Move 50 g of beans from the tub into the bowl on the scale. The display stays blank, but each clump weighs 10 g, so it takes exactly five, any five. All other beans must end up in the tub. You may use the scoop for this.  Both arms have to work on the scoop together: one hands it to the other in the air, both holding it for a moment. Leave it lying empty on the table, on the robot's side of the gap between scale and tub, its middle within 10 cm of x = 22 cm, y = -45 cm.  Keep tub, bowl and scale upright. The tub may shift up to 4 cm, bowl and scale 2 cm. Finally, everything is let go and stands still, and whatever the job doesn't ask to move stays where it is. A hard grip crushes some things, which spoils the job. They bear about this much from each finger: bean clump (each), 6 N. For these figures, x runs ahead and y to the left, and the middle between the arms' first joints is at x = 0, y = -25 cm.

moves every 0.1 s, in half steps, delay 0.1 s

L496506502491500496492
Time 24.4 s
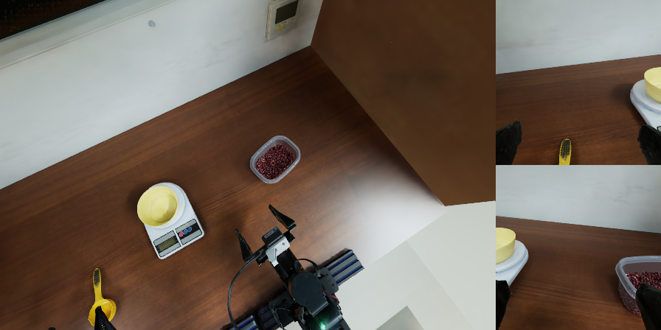C572 R502641261445513582582495556095 L405639206458512590591509541096

L494512505483498490492
L490516507472498484500
L486498509469496482500
L482486511469496482500
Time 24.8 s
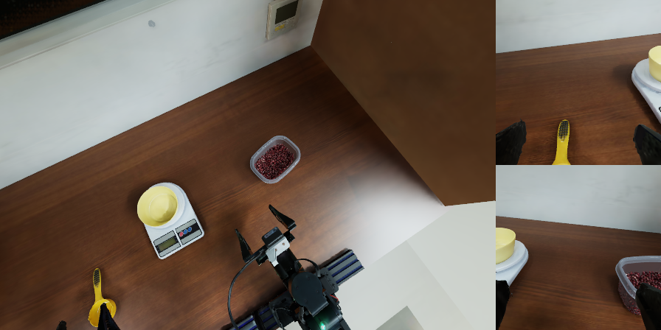C572 R502641261445513582582495556095 L404646206459526587591509540089

L481488516469496482500
L481490516469496482500
L481492519469498482500
L479490519469496482500
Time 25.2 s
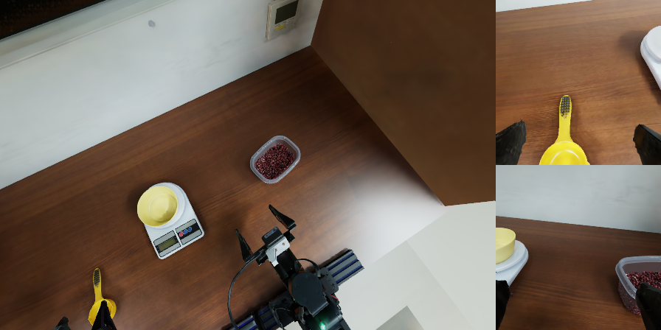C572 R502641261445513582582495556095 L402651207463555575591507541089

L479490522469496482500
L478490523470496480500
L475490524469496482500
L472492524470496483500
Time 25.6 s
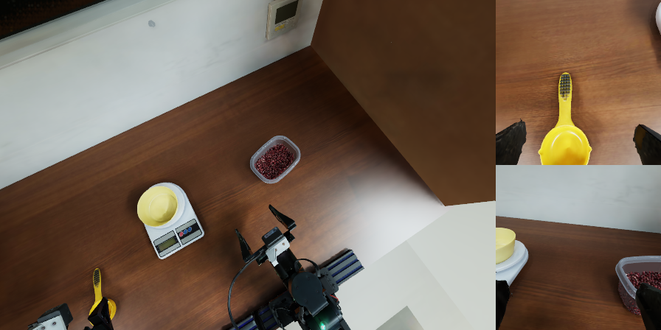C572 R502641261445513582582495556095 L400655208470577557591505541089

L474494526470496483500
L474494526470496483500
L473496527469494482500
L470498528467494484500
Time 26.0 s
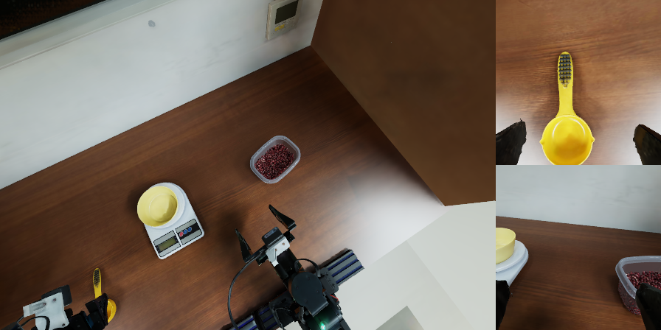C572 R502641261445513582582495556095 L398658209482592536591502541089

L470500528469494485500
L474494526483494493500
L473494523488494493500
L477494518486494492500
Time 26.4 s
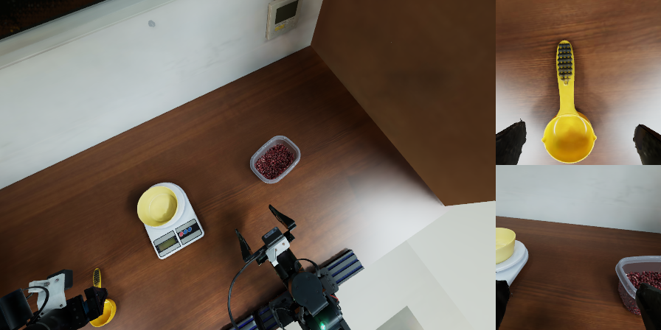C572 R502641261445513582582495556095 L396661211491598517591501542089

L475498521481494491500
L480498520488496493500
L479498522486496495500
L479498519485494494500
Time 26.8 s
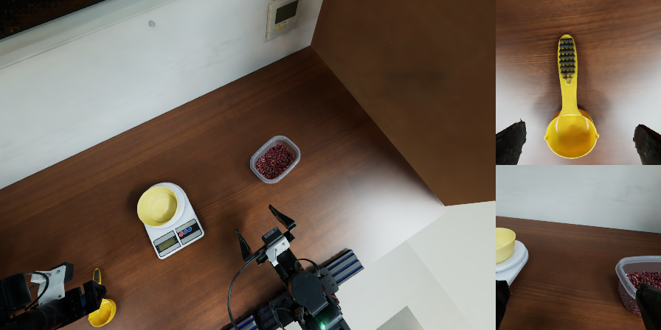C572 R502641261445513582582495556095 L395662211498600505591500542089

L479500519486494495500
L481498516494494498500
L484494515
L485492514
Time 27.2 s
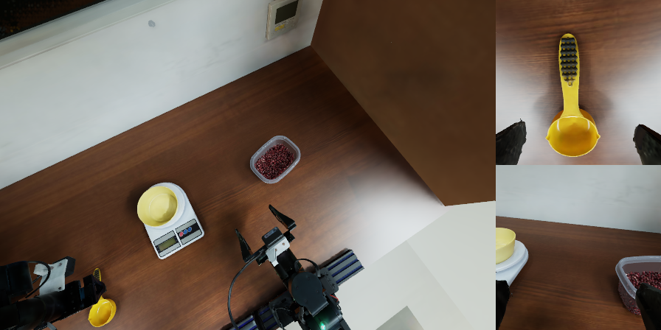C572 R502641261445513582582495556095 L393663213501600498590500543089

L486492512
L487492511
L487492511
L490496510
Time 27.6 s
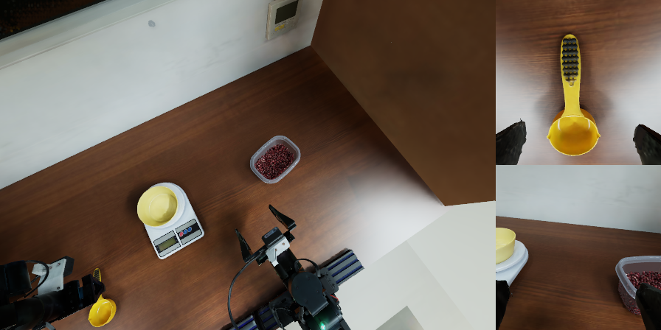C572 R502641261445513582582495556095 L393663213501600498590500544089

L494498505
hold
hold
hold
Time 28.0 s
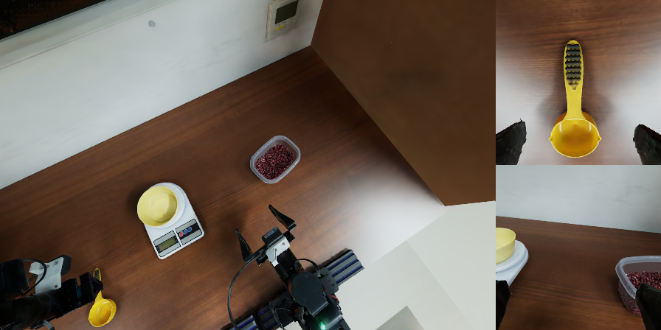C572 R502641261445513582582495556095 L392662214501600498589500545089

L496508505500500500460
L493516510500500500460
L486534519500500500479
L478544526
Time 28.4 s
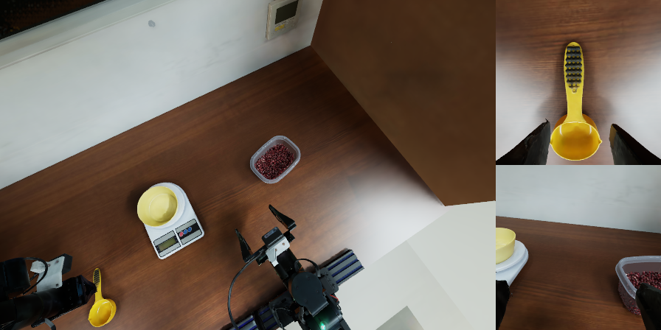C572 R502641261445513582582495556095 L391664215501600498589500545049

L483534520
L489532512
L492532511503500502500
L494536508
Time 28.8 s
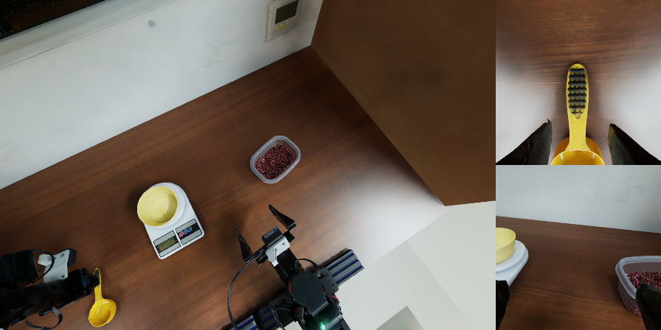C572 R502641261445513582582495556095 L388670218500600498589500546047

L501536498
L508536489495500496500
L509536484494500495500
L511536481494500495500
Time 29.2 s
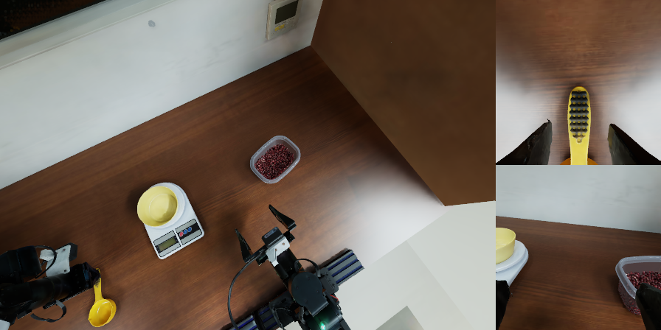C572 R502641261445513582582495556095 L386673221499600501589501546047

L511536481495500496500
L513532482495500496500
L513530482494500495500
L513530482494500495500
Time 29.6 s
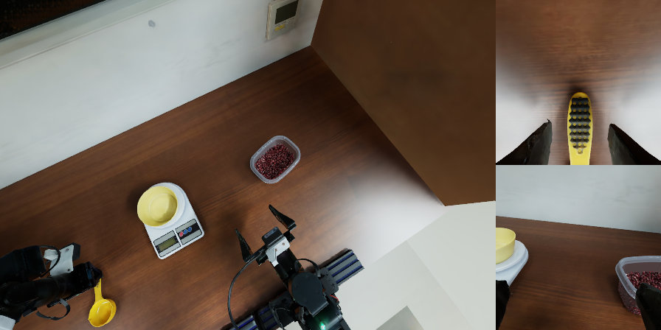C572 R502641261445513582582495556095 L386676221499600501589501546047

L513528482495502496500
L513522482
L513518482495502496500
L512518484495502496500
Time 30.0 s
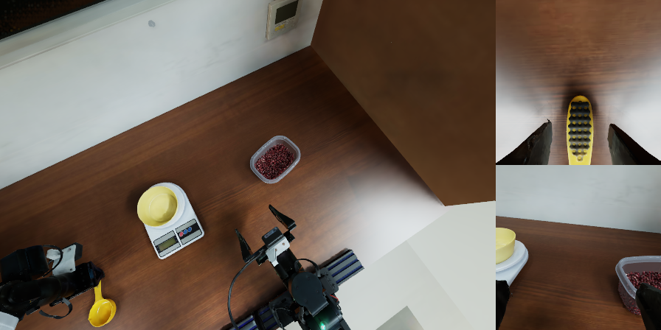C572 R502641261445513582582495556095 L386678221499600500589501546047

L512516484495502496500
L512516484495502496500
L511514485497502498464
L506508492498500499463
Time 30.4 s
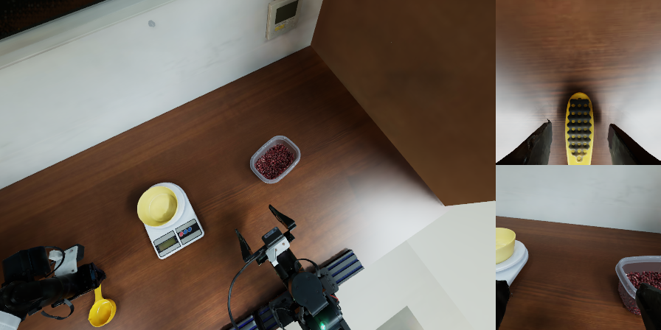C572 R502641261445513582582495556095 L387679219500600499589501546037

L502504497498500499483
L502502497498500499492
L501502498498500499492
L501502498500500500492
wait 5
L501480498498496499490
L501460498498490499490
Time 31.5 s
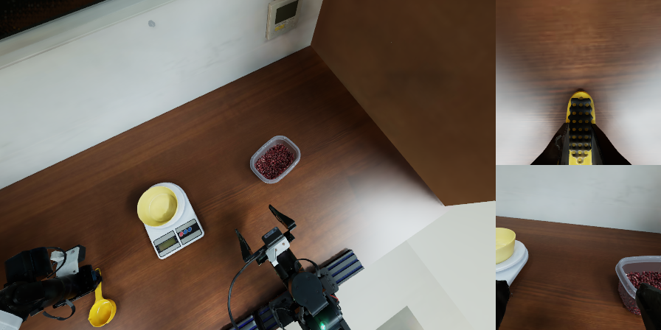C572 R502641261445513582582495556095 L388679219500600499589500546019

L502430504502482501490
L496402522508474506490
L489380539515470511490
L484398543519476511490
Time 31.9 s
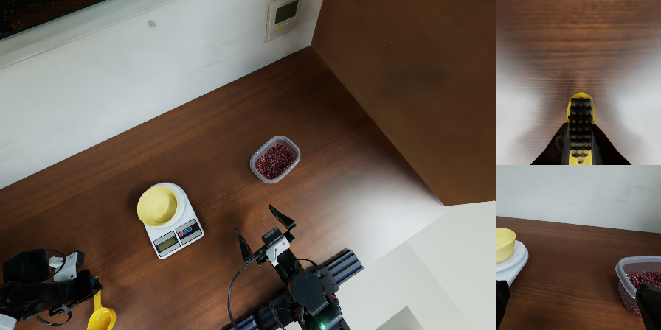C572 R502641261445513582582495556095 L390674214505599490585501553019

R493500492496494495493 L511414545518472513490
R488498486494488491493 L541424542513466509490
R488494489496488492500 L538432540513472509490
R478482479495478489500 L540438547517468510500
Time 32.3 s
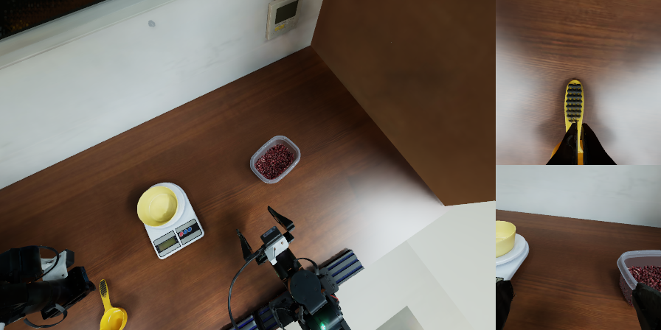C572 R502643260444518581581494558089 L394666217504600491578503563006

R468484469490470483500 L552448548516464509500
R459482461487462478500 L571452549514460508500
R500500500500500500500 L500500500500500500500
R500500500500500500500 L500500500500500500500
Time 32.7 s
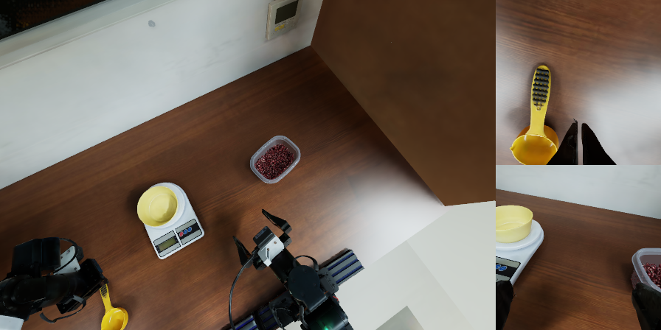C572 R499643257438529573574492566089 L402664221503600492569504572006

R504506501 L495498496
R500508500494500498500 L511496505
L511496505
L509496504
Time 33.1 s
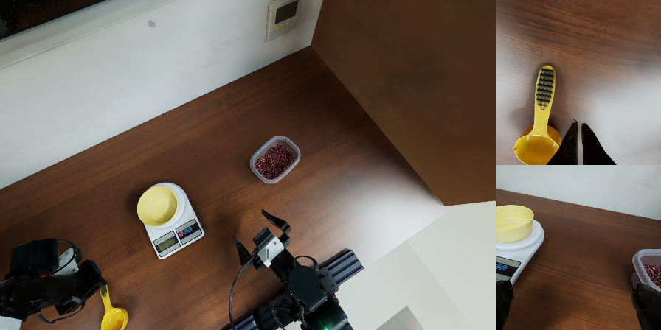C572 R499643257438528573574492566089 L401665220502600492569504572006

L509496504
L508494506
R498496499 L506494505
R498494499 L502494504
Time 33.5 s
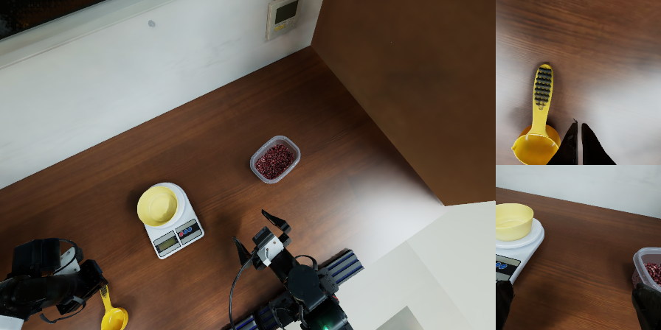C572 R499644257438529573574492566089 L402665220502600491570504572006

R500494500 L499496504
R500494500 L499496504
R500494500 L499496504
R500496500 L499496504
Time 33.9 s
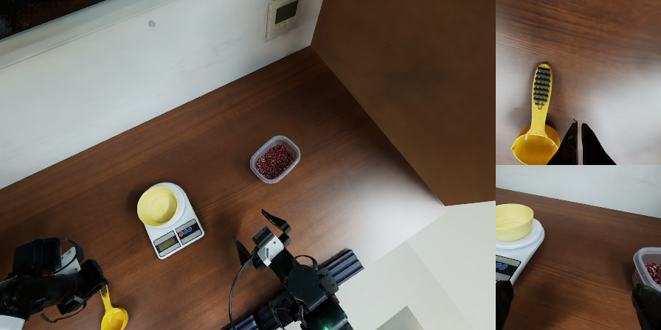C572 R499643257438529573575492566089 L402665220502600491570504571006

L498496503
L498496503
L498496503
L492502497504504501540
L488508489504508501540
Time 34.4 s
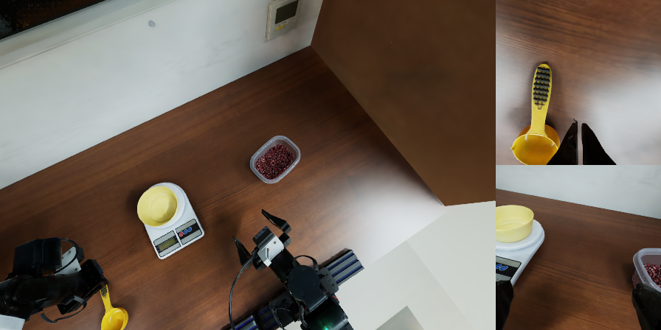C572 R499643257438529573575492566089 L402665220502600491570504571016

L478520469506518502519
L472530450509528501500
L474518454506524502500
L480520463506522502500
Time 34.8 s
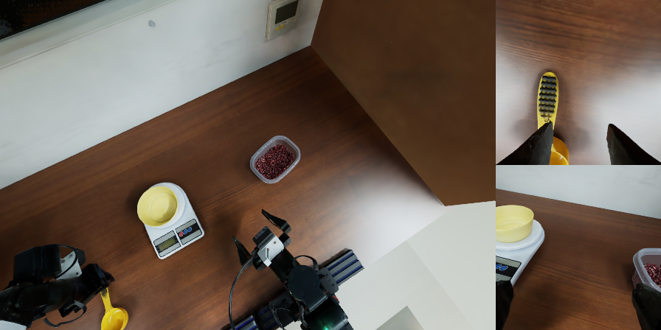C572 R499643257438529573575492566089 L399669217502600494574503567045

L484526474506520502500
L488532469504516501500
L490522473503514500500
L494518481502510501500
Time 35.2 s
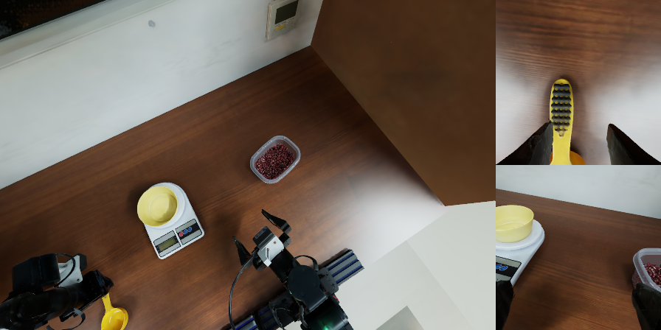C572 R499643257438529573575492566089 L397674214501600497579502561045

L497516488503506502500
L498518486
L499518484
L498516486
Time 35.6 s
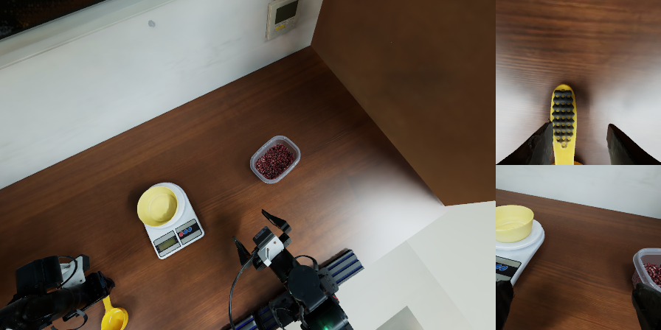C572 R499643257438529573575492566089 L397676214500600498581501559045

L498518486
L499520484
L500518483
L500516483
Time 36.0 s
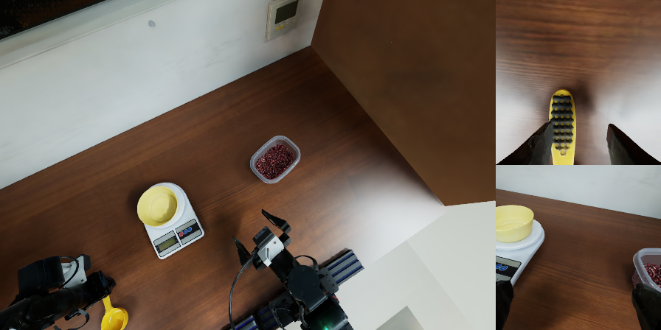C572 R499643257438529573575492566089 L396677214499600500581501559045

L500514483
L500514483
L500514483
L499514484
L499510487497502498465
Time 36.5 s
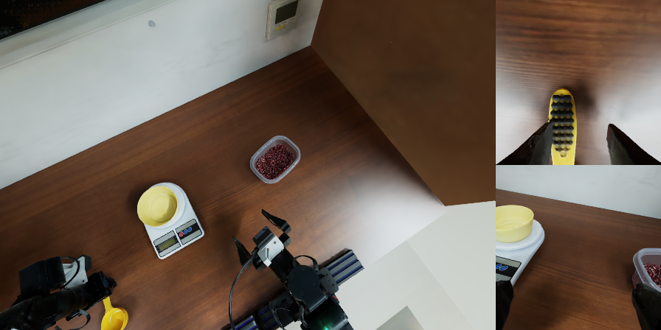C572 R499643257438529573575492566089 L397678214499600499581501558045

L499508492497502498465
L499506494498502499483
L501504496498500499492
L501504496498500499492
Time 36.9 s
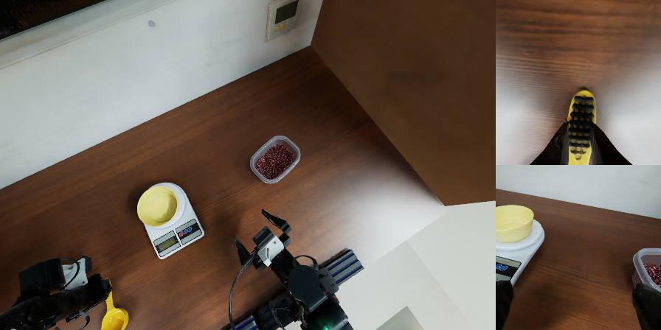C572 R499643257438529573575492566089 L396679213500600499582501558019

L502504497498500499492
L502504497
L502504497
L502504497
L502504497
L502504497
L502504497
L501484498498494499490
L503466500498490499490
L504438505500482500490
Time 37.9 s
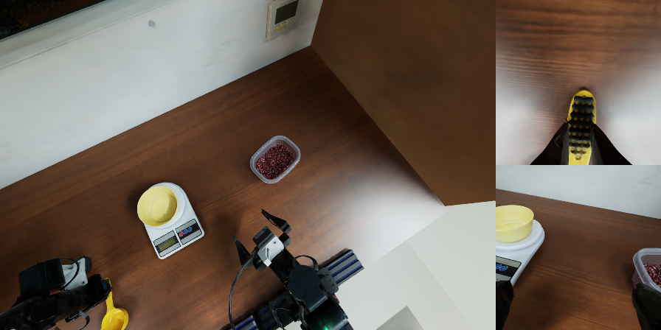C572 R499643257438529573575492566089 L397679212500600497582501558019

L499408522508476503490
L491390540516474509490
L506384556521468513490
L527390562521464513490
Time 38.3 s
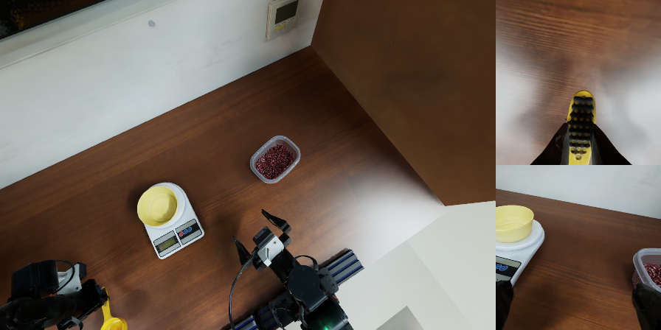C572 R499643257438529573575492566089 L398671209504599490576503565019

L529412556517470510490
R495498494496494495500 L539432555517468510490
R488498486494488491500 L549444555519466509490
R476494475491478486500 L564448559517464507490
